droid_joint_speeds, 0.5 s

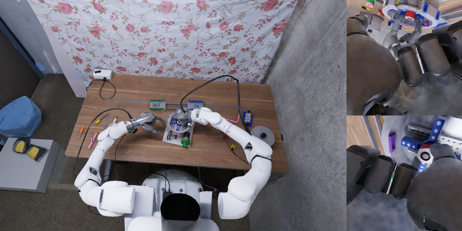R joints 3 -45 -76 -98 -40 16 31, 557 -14 88, 18 -19 -97, -70 -72 1, 23, tips -57 -147 228, -56 -181 230, -21 -142 134, -1 -145 130, 17 -145 120. L joints 44 45 22 -79 4 -49 -22, 468 102 157, -15 -66 -74, 90 -40 17, 46, tips -81 140 217, -80 198 217, -35 150 115, -15 151 116, 7 157 113. Camera -93 26 1264, 51 0 -86, 5 -100 2

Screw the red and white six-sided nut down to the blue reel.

[-0.22, 0.08, 0.05, -0.38, -0.15, -1.00, 0.42, 1.00, 0.000, 0.000, 0.000, 0.000, 0.000, 0.000, 0.000, 0.000, 0.000, 0.000, 0.000, 0.000, 0.000, 0.000, 0.000, 0.00, 0.00, 0.00, 0.00, 0.00, 0.00, 0.00, 0.50, 0.000, 0.000, 0.000, 0.000, 0.000, 0.000, 0.000, 0.000, 0.000, 0.000, 0.000, 0.000, 0.000, 0.000, 0.000]
